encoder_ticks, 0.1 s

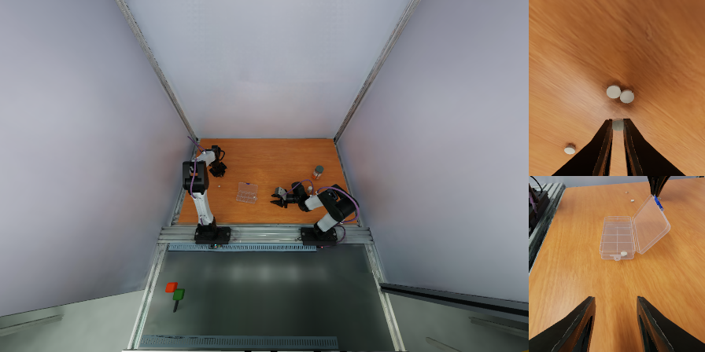R joints 32 92 16 41 -43 -25, 202 -45 60, 15 90 -42, 98 -17 -2, 36. L joints 2 121 86 -55 1 -40, 391 312 27, 0 -1 -100, 66 -75 1, 10. Camera -162 6 967, 50 0 -86, 0 -100 0
2413,3096,2231,2514,1561,1765,36,2068,3422,3023,1428,2057,1594,10

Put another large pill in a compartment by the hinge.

2413,3096,2231,2514,1561,1765,36,2026,3301,2928,1436,2052,1652,6
